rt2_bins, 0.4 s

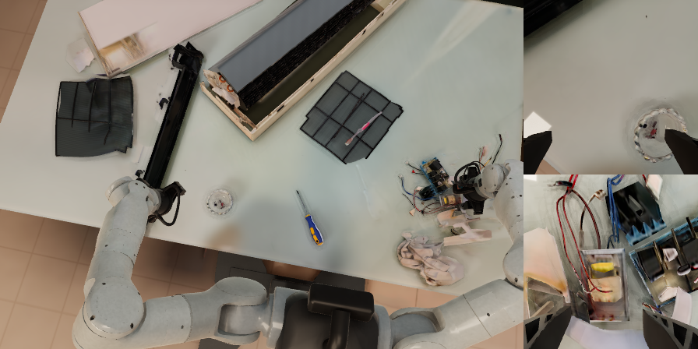R 446 -438 89, 0 -1 -100, 98 18 0, 49. L 243 467 159, 21 -15 -97, 76 -60 26, 79. Camera 87 158 1306, 25 5 -97, 18 -98 0

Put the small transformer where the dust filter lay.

0 127 130 107 128 128 137 92 128 128 128 128 128 128 0
